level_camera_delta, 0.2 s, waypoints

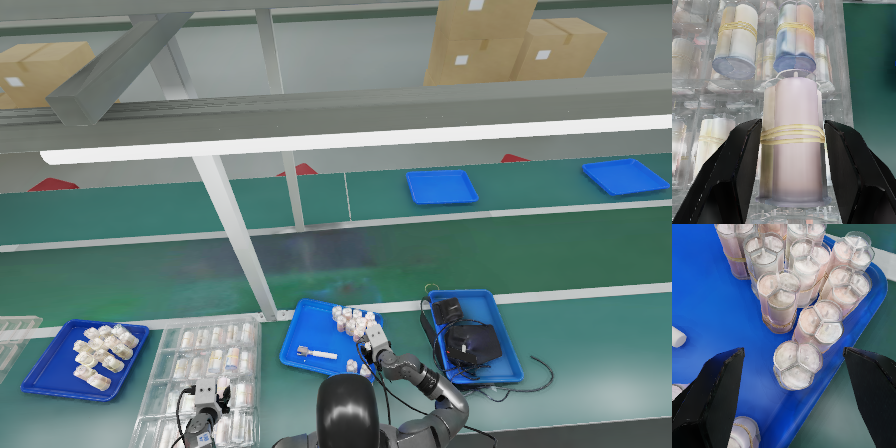R 87 1010 379, -29 70 65, 92 0 40, 54. L -357 969 237, -5 65 76, 100 -1 8, 35. Camera 1116, -2 74 67, 100 3 0

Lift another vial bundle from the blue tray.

R500504500499500500491 L500504500500501500484
